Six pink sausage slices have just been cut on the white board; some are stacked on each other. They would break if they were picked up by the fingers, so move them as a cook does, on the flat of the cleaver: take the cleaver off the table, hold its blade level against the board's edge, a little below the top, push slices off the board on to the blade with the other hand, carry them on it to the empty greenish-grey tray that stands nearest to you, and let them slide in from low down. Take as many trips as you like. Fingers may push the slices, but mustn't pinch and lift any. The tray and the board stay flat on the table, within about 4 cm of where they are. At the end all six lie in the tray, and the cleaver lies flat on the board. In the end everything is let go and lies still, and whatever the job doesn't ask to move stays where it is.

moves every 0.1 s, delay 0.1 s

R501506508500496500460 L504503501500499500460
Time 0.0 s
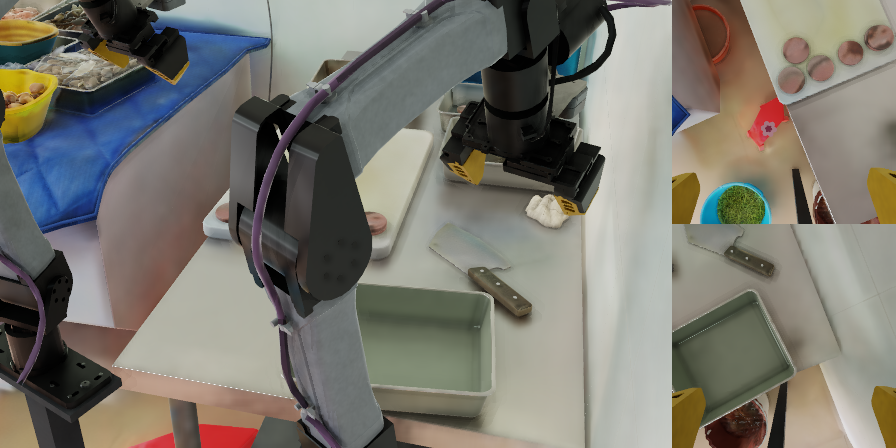C531 R548601429524590537582502442093 L436596510526587541582502443093

R502512515500493500460 L508507502499499500460
R505521526500488500470 L514513505498497501460
R506526535500484499490 L519517508498496501470
R506527541502481499495 L522520511498494501480
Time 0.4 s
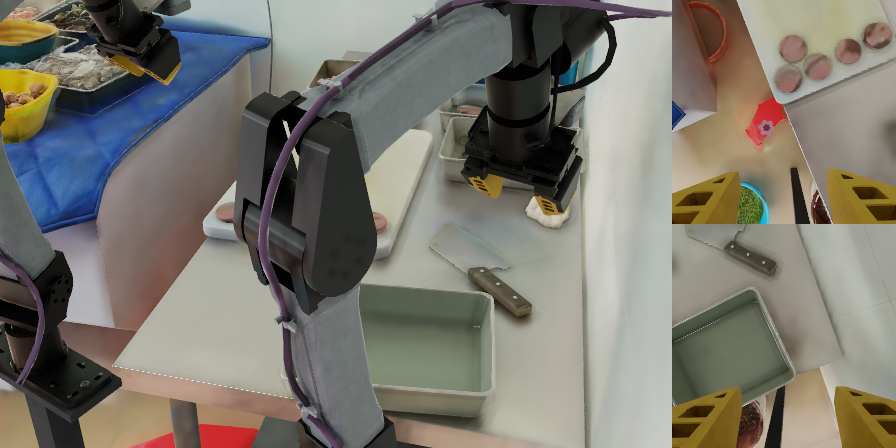C531 R549605432521591536584502446047 L438598510526588540582502443039

R506526543503480498500 L524522513498492500494
R506525544504479498500 L526523514499491500500
R505524545504479498500 L528523515499490500500
R503516534504484499500 L519516512500492500500
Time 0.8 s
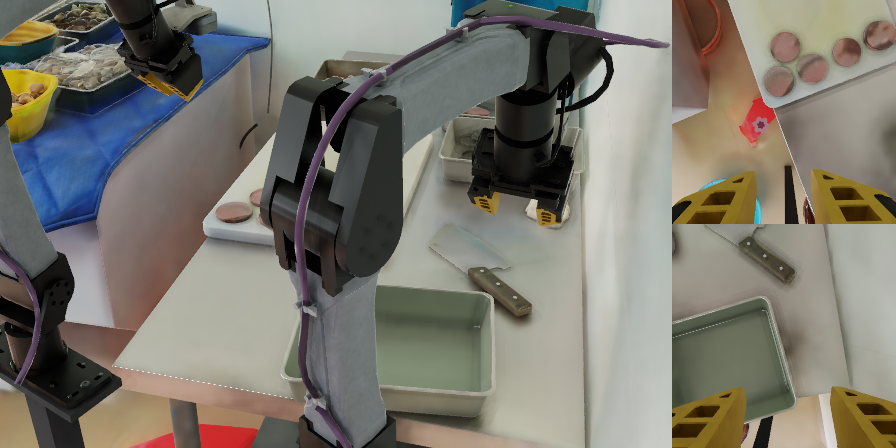C531 R551615443514592537592501462045 L446606512522590537584501446027

R502516533504484499500 L520516512500492500500
R501518534504483499500 L521518512499491500500
R501525540504480500500 L527523513498491501500
R499520532503484501500 L520519510498493501500
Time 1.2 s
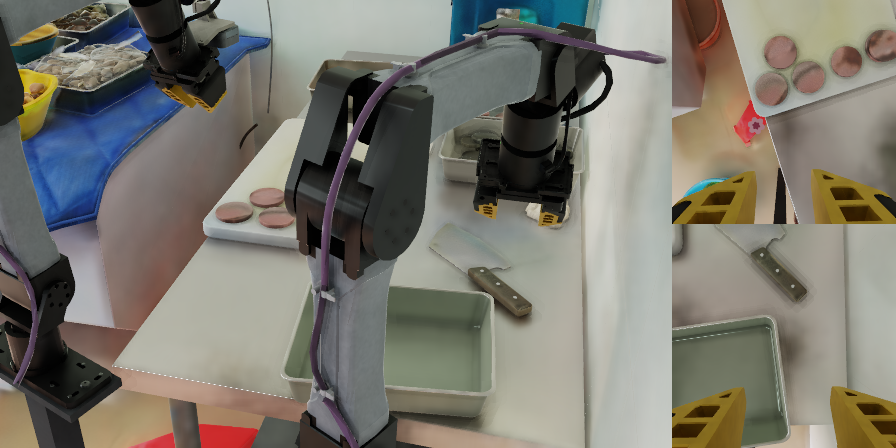C531 R554623453509591540597500477045 L454613515519591536587501451027

R500520532503484501500 L519518510499492501500
R500518535504482500500 L521517511500492500500
R501521541504480500500 L526522512499492500500
R500513534504484499500 L520518510499493500500
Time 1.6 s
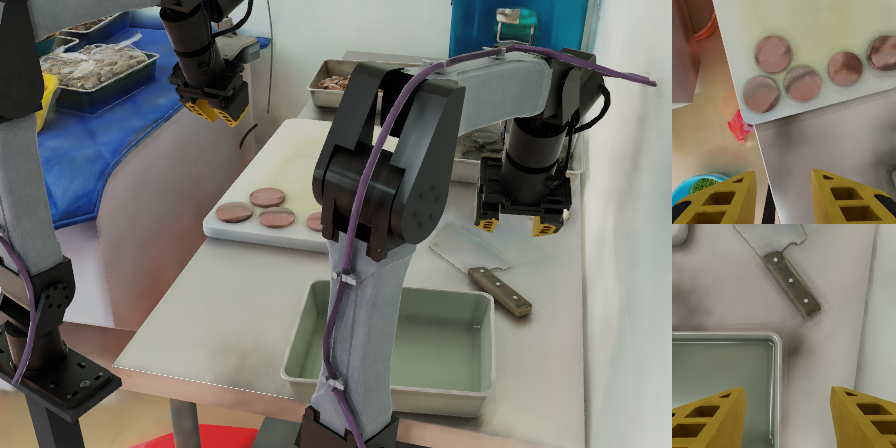C531 R554631460502592539599502489045 L460618517516593534590501455027

R501509535506484499500 L521517510499493500500
R502508538506482499500 L523515511500492500500
R504514544506480499500 L529519512500492501500
R500512535505484500500 L523512512501494500500
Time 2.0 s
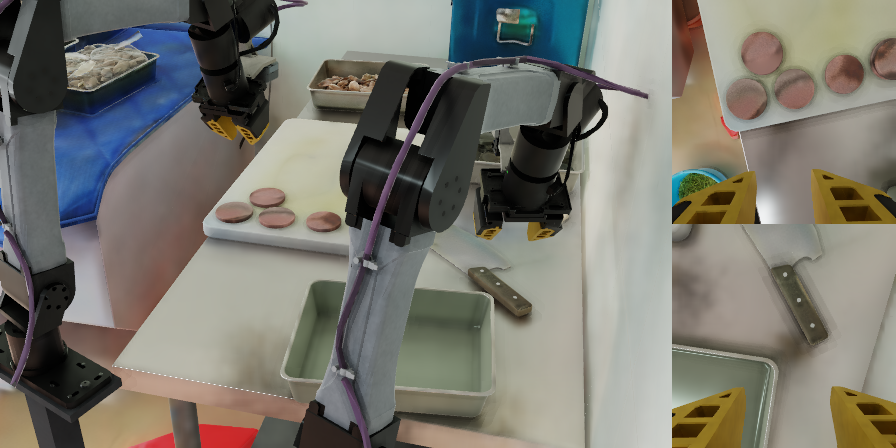C531 R557639471496592540600501506045 L467628519512595530592501461027

R499516530504484500500 L523510513501493499500
R501516531505483500500 L525509514501492499500
R504521536505482500500 L531513515501492499500
R504528532504483501500 L534521514499492500500
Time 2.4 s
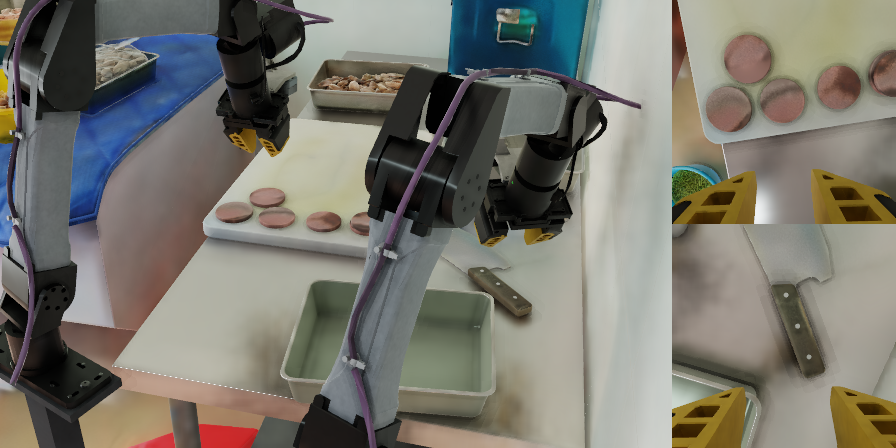C531 R558646477492592539599501517045 L473633522510595529594501465027

R502529525504485502500 L533522513499491501500
R501520519504488501500 L527516512500492501500
R501510516505490501500 L523513510500493501500
R501503515505492501500 L519510508500493500500
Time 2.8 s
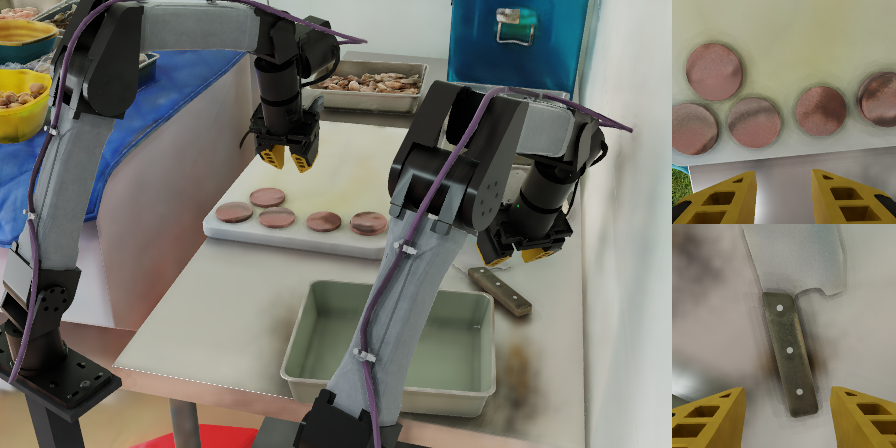C531 R560656482487592537596503528045 L483641525507596527595501470027

R501502513505494501500 L517509508500494501500
R500502510504495502500 L512508505500495502500
R498502508503496502500 L509508503499496502500
R497500508503497503500 L507506501499496502500
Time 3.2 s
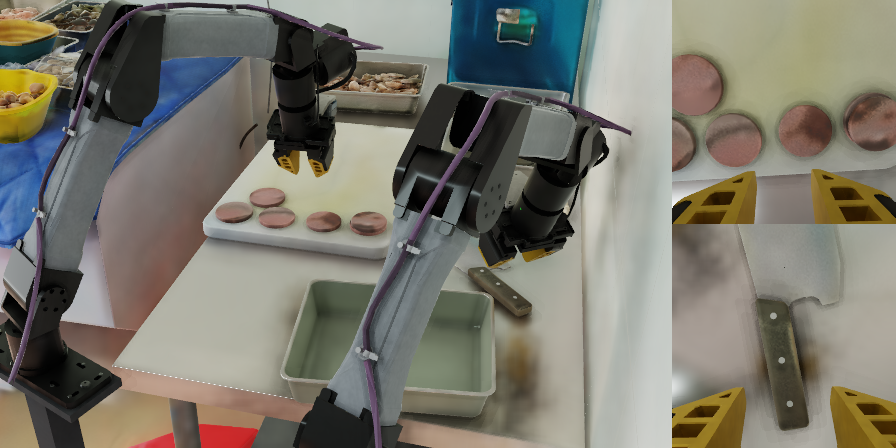C531 R561658483486592538595501532045 L488644528508596527597500474027

R498499507503497503500 L506506501499497503500
R498498507503498503500 L506506500499497503500
R498499507503498503500 L504506499499498503500
R497500505502498502500 L503506499499497504500
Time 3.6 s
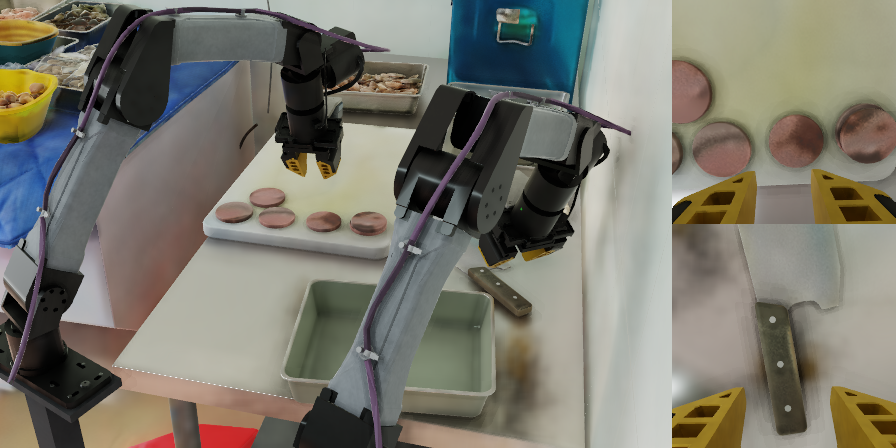C531 R561658485485591539594501534045 L491646529508596527597499476027

R497500502 L503506499499497504500
R498499501 L503505499499498504500
L499505497498498504500
L497503496498499504500
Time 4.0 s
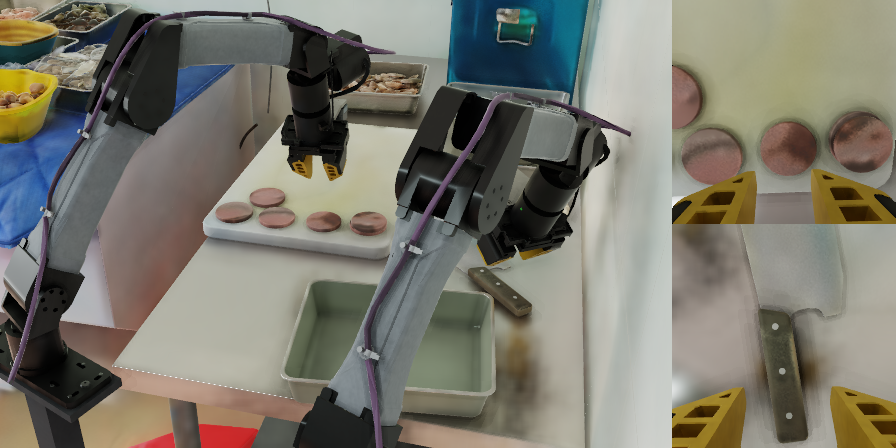C531 R560658485483590540594502535045 L493647530508596528597498478027

L496502496498499504500
L496502496499499504500
L496502496499499504500
L496502496499499504500
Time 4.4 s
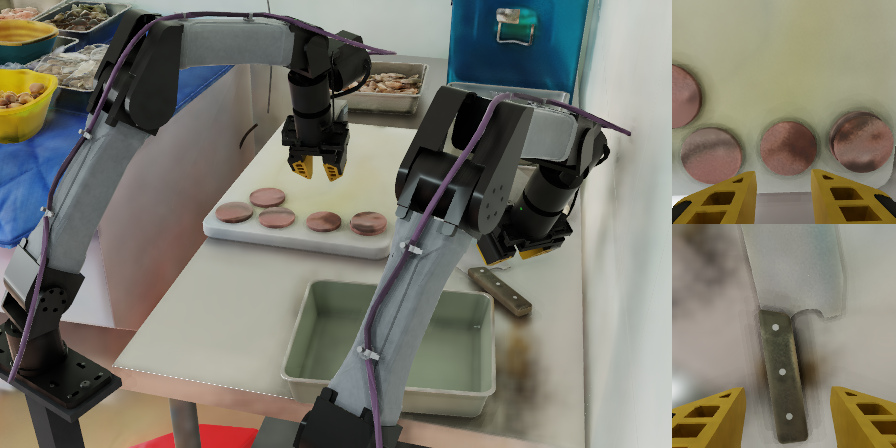C531 R560658485483590540594502535045 L493647530507596527598499478027

L498502497499499503500
L498502499
hold
hold
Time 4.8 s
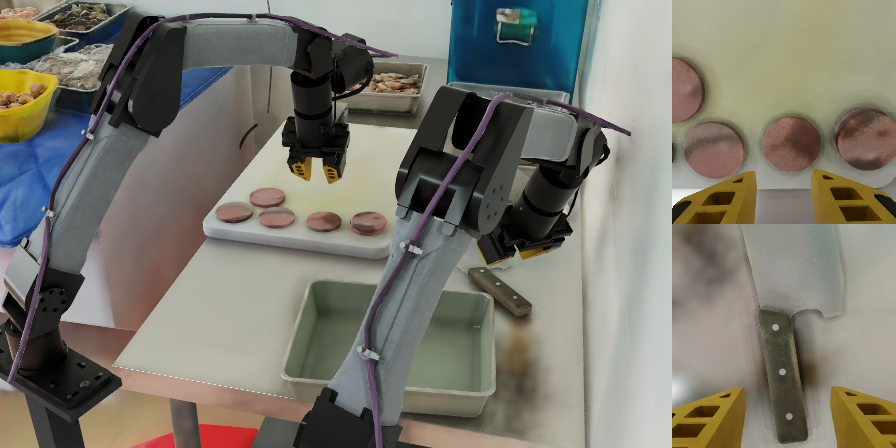C531 R560658485483590540594502535045 L493648529504596526598502479027

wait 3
R500506499 L502503504
R499513499 L503506507
R498520499 L506511512
R497528497 L507514516
